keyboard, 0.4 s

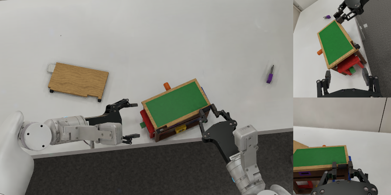R 153 952 357, -41 10 91, 91 0 41, 25. L -36 957 339, 81 50 31, 7 43 -90, 68. Camera 1060, 0 92 39, 100 0 0

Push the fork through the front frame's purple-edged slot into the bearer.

R> d8 r2 s19 x1
